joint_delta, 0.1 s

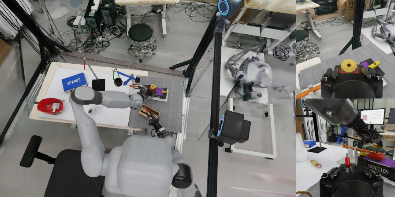R joints -91 67 12 127 6 -15 -9, 387 -8 158, 79 57 -24, 59 -81 0, 14. L joints -42 -66 99 -103 -121 -7 -35, 602 -34 166, 69 -37 -62, -47 -88 0, 45. Camera 62 -32 1294, 36 2 -93, 10 -99 1

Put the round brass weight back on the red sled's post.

R500500500500500500500486 L508496502507506494501455
